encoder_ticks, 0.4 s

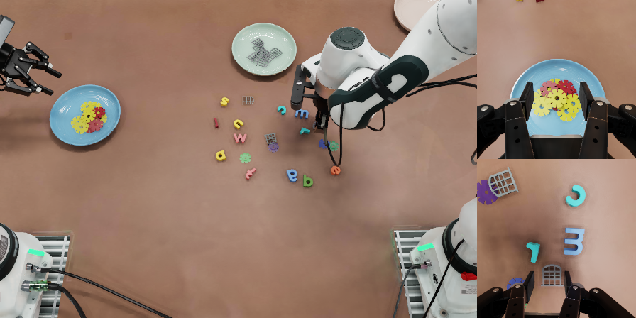R joints 14 21 19 -141 -19 159 -29, 380 -248 25, -1 0 -100, 98 -21 -1, 44. L joints 66 20 -52 -135 -35 117 139, 429 456 163, -17 -77 -62, -98 22 0, 53. Camera -214 -5 1083, 42 -1 -91, -2 -100 0
2203,2286,2267,447,1830,3856,1722,44,2799,2277,1458,517,1652,3374,3626,53

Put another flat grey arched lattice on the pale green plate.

2225,2303,2241,451,1798,3877,1742,44,2799,2277,1458,517,1652,3374,3626,53
